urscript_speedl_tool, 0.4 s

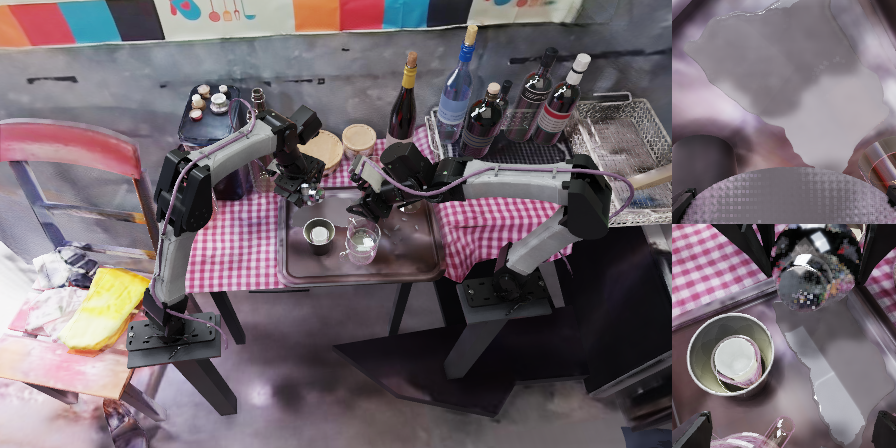R 48 882 651, -71 65 28, 38 1 93, 63. L -72 953 723, 25 97 1, 57 -16 80, 74. Camera 1081, 0 84 55, 100 0 0

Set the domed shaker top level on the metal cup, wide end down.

speedl(in_tool([0.030, -0.018, 0.057, 0.03, 0.15, -0.05]), a=5) # right
rq_move(79) # right
speedl(in_tool([-0.014, -0.024, -0.010, 0.07, -0.15, -0.24]), a=5) # left
rq_move(161) # left
